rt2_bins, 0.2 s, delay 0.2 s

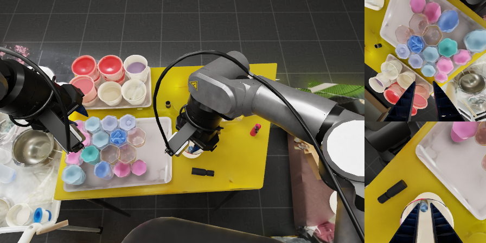R 372 21 44, -22 13 -97, 50 87 0, 19. L 350 302 164, 20 -17 -97, -74 62 -26, 31. Camera 137 0 716, 42 8 -91, 19 -98 0

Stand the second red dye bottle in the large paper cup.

0 130 123 153 129 129 122 208 128 128 128 128 128 128 176
